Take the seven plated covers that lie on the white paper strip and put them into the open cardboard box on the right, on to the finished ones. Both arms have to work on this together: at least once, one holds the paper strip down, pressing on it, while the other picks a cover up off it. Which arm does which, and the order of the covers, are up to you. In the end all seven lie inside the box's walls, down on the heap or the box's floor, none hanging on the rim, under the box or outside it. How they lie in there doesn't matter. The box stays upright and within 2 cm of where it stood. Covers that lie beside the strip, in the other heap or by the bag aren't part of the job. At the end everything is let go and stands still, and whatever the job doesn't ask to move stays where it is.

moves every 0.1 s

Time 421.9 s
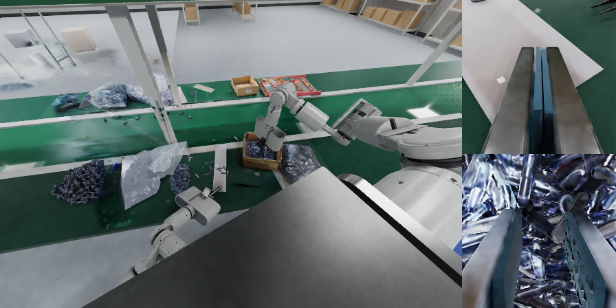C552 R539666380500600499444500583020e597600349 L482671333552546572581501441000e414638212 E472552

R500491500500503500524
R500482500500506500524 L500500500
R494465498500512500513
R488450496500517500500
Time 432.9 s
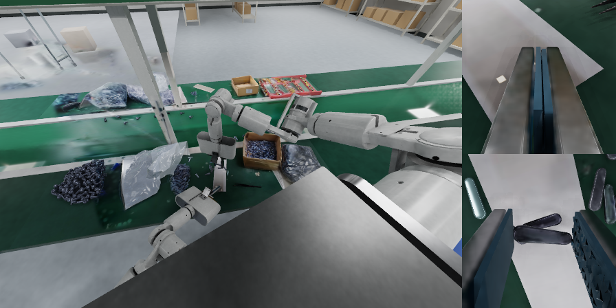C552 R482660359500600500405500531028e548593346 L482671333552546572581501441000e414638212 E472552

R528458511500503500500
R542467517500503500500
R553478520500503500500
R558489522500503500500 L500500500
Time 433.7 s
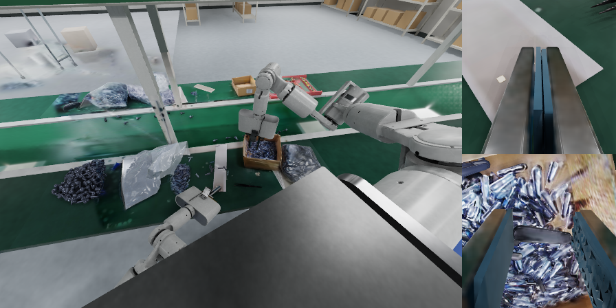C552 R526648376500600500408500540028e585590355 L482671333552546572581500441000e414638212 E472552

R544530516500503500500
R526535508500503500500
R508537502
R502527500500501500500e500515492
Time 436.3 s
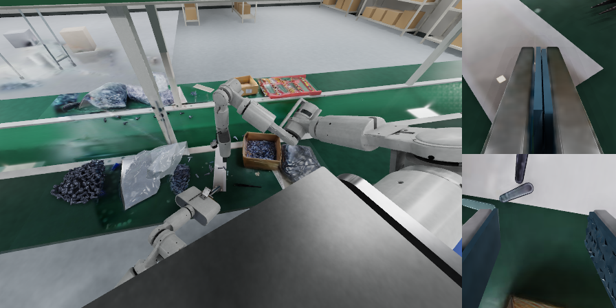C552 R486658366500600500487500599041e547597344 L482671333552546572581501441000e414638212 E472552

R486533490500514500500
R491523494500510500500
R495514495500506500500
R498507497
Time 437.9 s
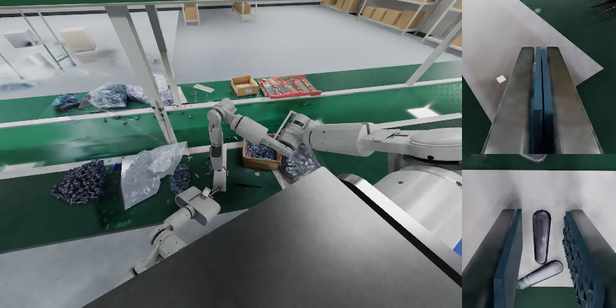C552 R480673362500600500500500600015e543602337 L482671333552546572581501441000e414638212 E472552

R500500500500499500486
hold
hold
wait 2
R500495500
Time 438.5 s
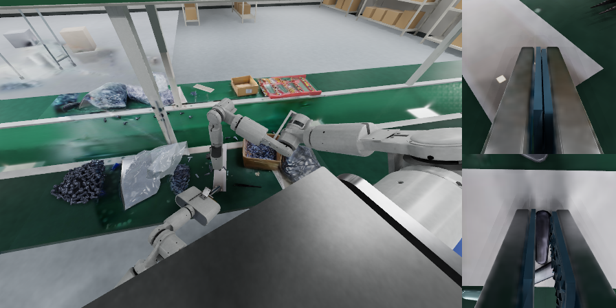C552 R480673362500600500499500600006e543602338 L482671333552546572581501441000e414638212 E472552

R500489500
R500482500
R500477500
R500487500
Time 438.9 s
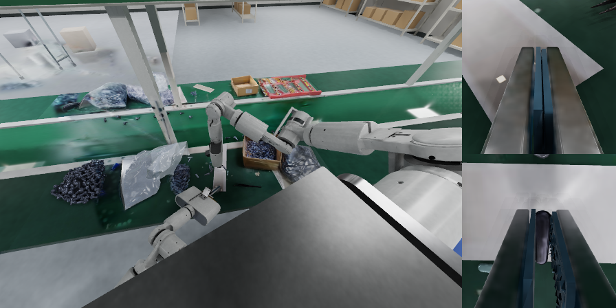C552 R480666362500600500499500600006e542600339 L482671333552546572581501441000e414638212 E472552

R500497500
hold
hold
R502493501
R504485502
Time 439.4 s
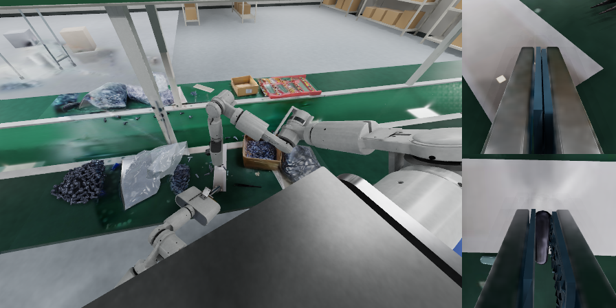C552 R481663362500600500499500600006e543599340 L482671333552546572581501441000e414638212 E472552

R513472505
R522462508
R535467515
R545474520
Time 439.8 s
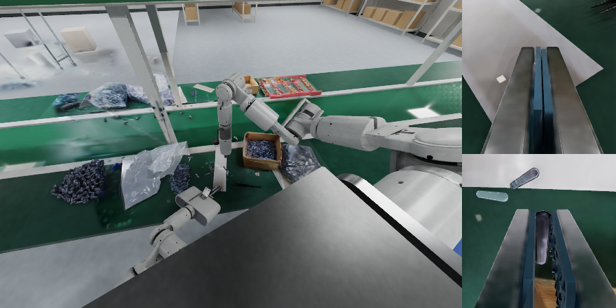C552 R493650367500600500499500600006e551596346 L482671333552546572581501441000e414638212 E472552

R551486522
R554496523
R555499523
R555500522
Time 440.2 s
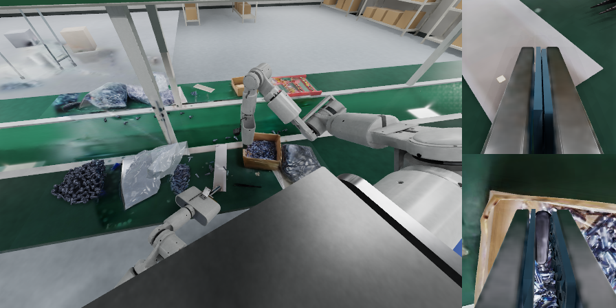C552 R515647377500600500499500600006e570597351 L482671333552546572581501441000e414638212 E472552

R555502522
R556503523
R544518518
R533533513
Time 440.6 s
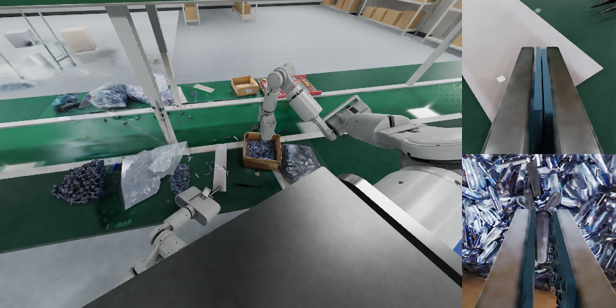C552 R536652386500600500499500600006e587598352 L482671333552546572581501441000e414638212 E472552

R517536506
R505533502
R501522500 L500499500
R501513499
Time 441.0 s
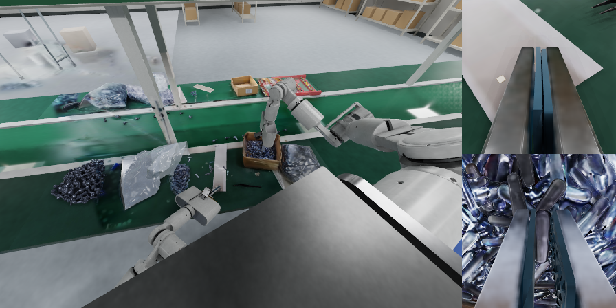C552 R539664387500600500499500600006e591602349 L482671333552546572581501441000e414638212 E472552

R500507499500500500514
R500504500500500500514
R500501500500500500507
R500500500
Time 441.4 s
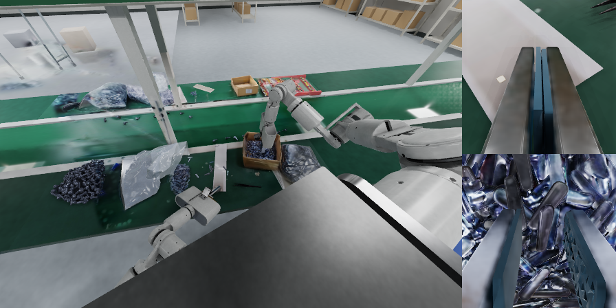C552 R539665387500600500499500600020e592603348 L482671333552546572581501441000e414638212 E472552

hold
hold
R500491500500503500524
R500482500500507500524
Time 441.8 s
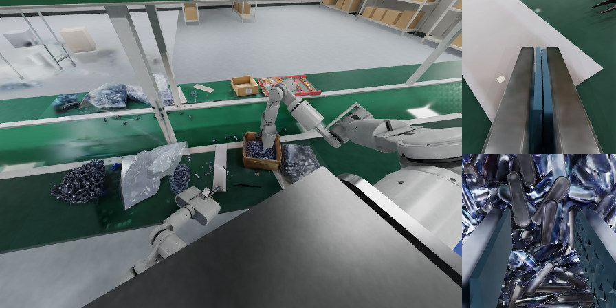C552 R539664386500600500503500600036e590602349 L482671333552546572581501441000e414638212 E472552

R494465498500513500514
R489451496500518500500
R469463488500520500500 L500500500
R451480480500521500500
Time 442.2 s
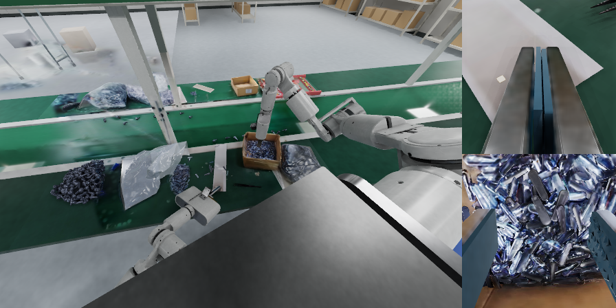C552 R530648383501600499532500595044e580599351 L482671333552546572581501441000e414638212 E472552

R443491477500521501500
R442498476500521501500 L500501500
R441503474500520500500
R442506475500521500500
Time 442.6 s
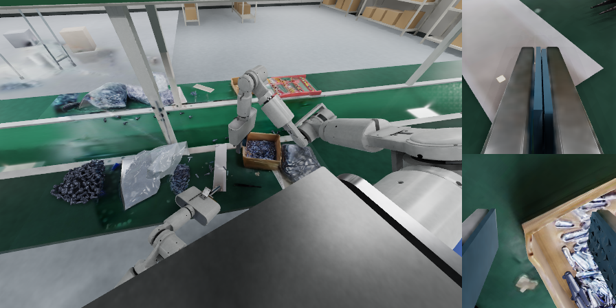C552 R505648372500600499562500579044e559601346 L482671333552546572581501441000e414638212 E472552

R451521477500521500500 L500499500
R460535479500520500500e472513477
R474537484500516500500e485515481
R485535489500513500500
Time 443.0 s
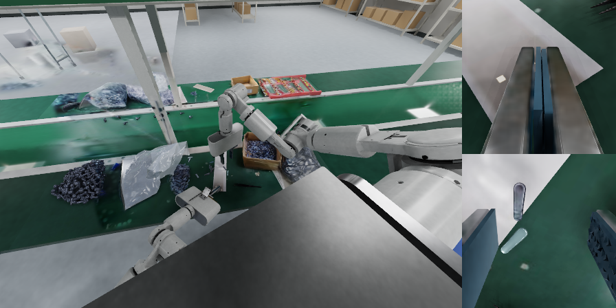C552 R490661365500600500581500558044e547605338 L482671333552546572581501441000e414638212 E472552

R492525493500509500500
R496516496500506500500
R498507498500503500500
R500501500
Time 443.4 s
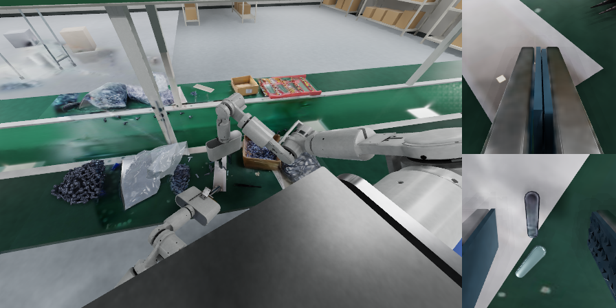C552 R489667363500600500586500551044e546608334 L482671333552546572581501441000e414638212 E472552

R500500500
L500501500
R499503499500500500475
R498505498500500500475
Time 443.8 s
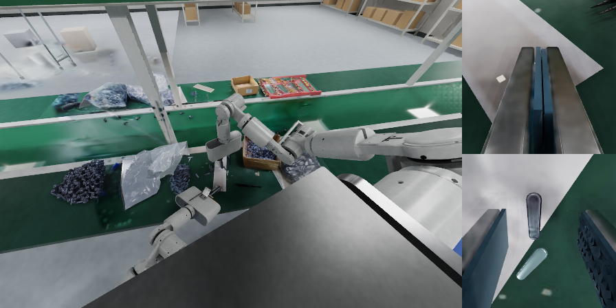C552 R488668363499600500586500552028e546609334 L482671333552546572581501441000e414638212 E472552

R497508498500500500485 L500499500
R497509498
R499509498
R500508499
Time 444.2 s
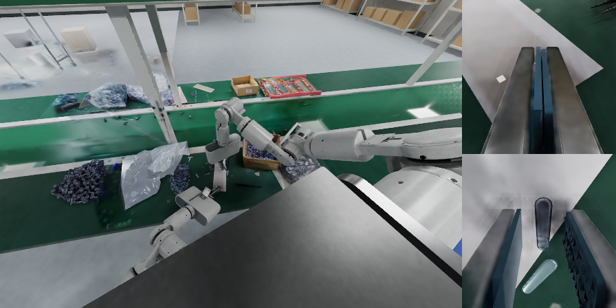C552 R487671362499600500586500552020e546610333 L482671333552546572581501441000e414638212 E472552

R500505500
R500504500
R500502500500500500486
R500500500500500500486
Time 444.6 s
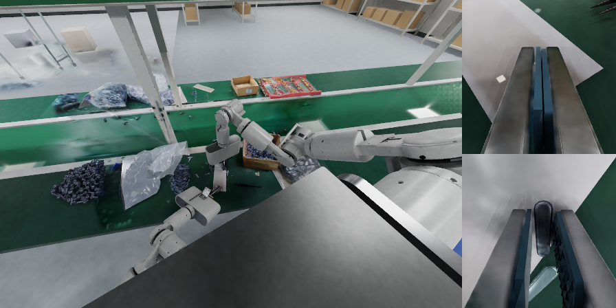C552 R487673362499600500586500551008e546610333 L482671333552546572581501441000e414638212 E472552

hold
hold
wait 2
R500494500
R500489500
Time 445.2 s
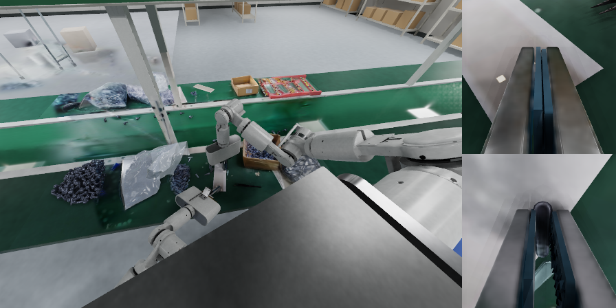C552 R488672362500600500586500552006e546610333 L482671333552546572581501441000e414638212 E472552

R500483500
R500477500
R500486500
R500497500
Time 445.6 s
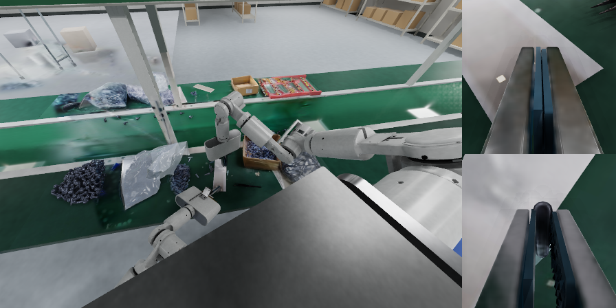C552 R487665363500600501586500552006e545608334 L482671333552546572581501441000e414638212 E472552

hold
L500500500
R502491501
R504483502
R515469507
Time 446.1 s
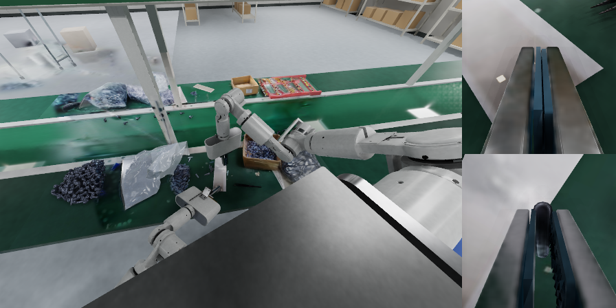C552 R489660363500600500586500552006e546606336 L482671333552546572581501441000e414638212 E472552

R526457511
R541466517
R551477521
R557489522 L500501500
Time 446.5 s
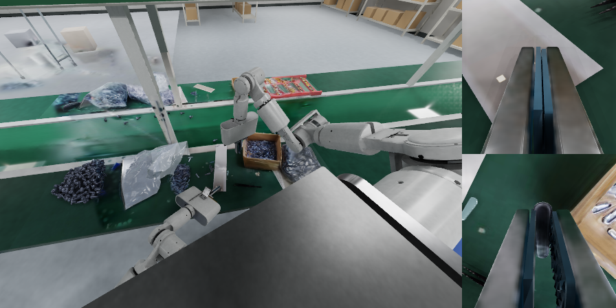C552 R507646370499600500585500552006e558603344 L482671333552546572581501441000e414638212 E472552

R559498523
R560501522
R560500523e555495511 L500499500
R552515520e553499504
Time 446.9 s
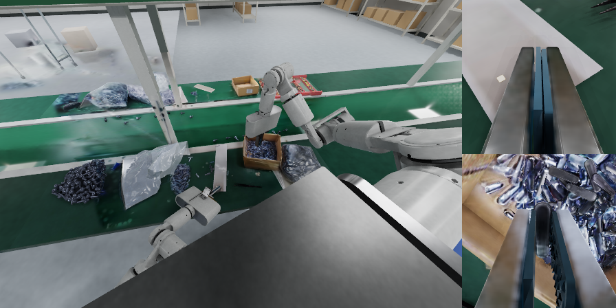C552 R532648380499600500586500552006e578604348 L482671333552546572581500441000e414638212 E472552

R545529518
R526536509
R509538502
R503527499
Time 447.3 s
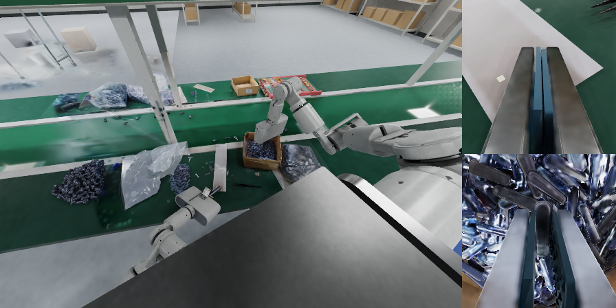C552 R542662384499600500586501551006e590609345 L482671333552546572581501441000e414638212 E472552

R501516499 L500499500
R500509500499500500514
R500504500500500500514
R500501500500500500507
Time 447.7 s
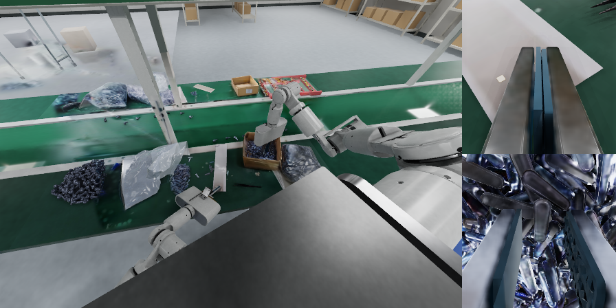C552 R542665384499600500586501551020e590610344 L482671333552546572581501441000e414638212 E472552

hold
hold
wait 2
R500491500500500500520 L500491500500500500540
R500482500500500500520 L500483500500500500540
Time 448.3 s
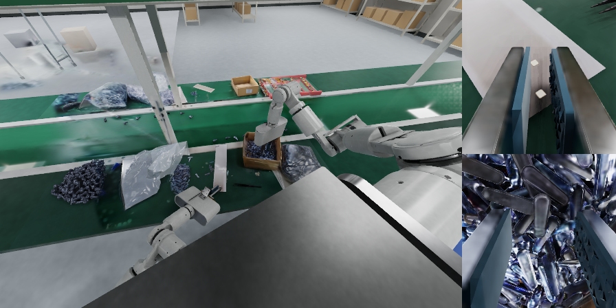C552 R542664383500600499586501551035e590609345 L482670333552547571581500441016e414638212 E472552

R500463501500500500510 L493470491500500500531
R500447501 L487459482500500500518
R502443493 L483468478501500500505
R505446485 L481481475
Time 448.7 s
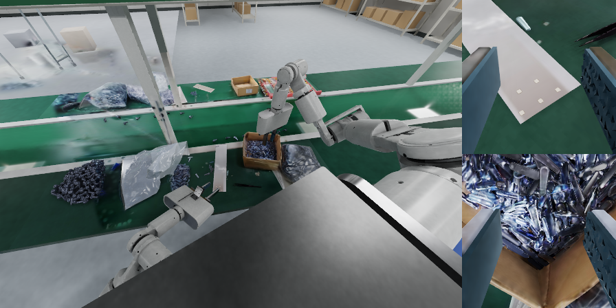C552 R542642381500600499586501551040e588602350 L476655325552546572581501441040e410639208 E472552

R508467475e512486507 L486489481
R510486468e521495500 L492493488e501503489
R510496475 L496497494e506501493
R506499485
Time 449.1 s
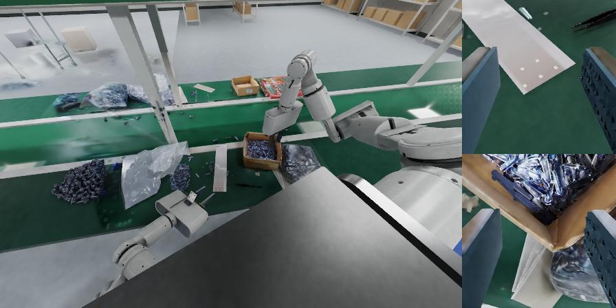C552 R546635370499600499586501552040e593599351 L473654320552547572581501441040e409640203 E472552

R502500493
Re507495501
Re507494502
hold
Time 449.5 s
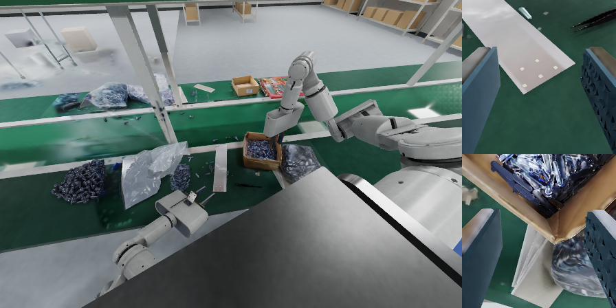C552 R546636369500600499586501552040e594598351 L473654320552547572581501441040e409640203 E472552

hold
hold
hold
hold
